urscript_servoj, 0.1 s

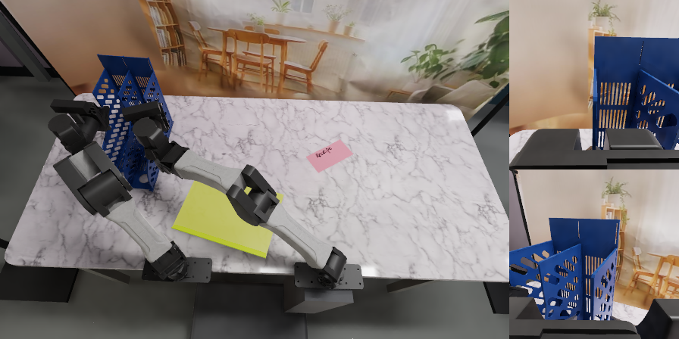R joints 61 151 135 16 41 0, 437 342 193, 94 35 0, 35 -94 0, 42. L joints 44 114 66 46 47 0, 462 500 173, 100 -4 -2, -4 -100 2, 2. Camera -150 -1 894, 49 1 -87, 4 -100 1
servoj([1.0633, 2.6365, 2.3526, 0.2791, 0.7087, 0.0016]) # right
rq_move(109) # right
servoj([0.7713, 1.9811, 1.1539, 0.7996, 0.8129, -0.0014]) # left
rq_move(248) # left

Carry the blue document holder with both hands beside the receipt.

servoj([1.0454, 2.7071, 2.4371, 0.2470, 0.6753, 0.0017]) # right
rq_move(108) # right
rq_move(255) # left
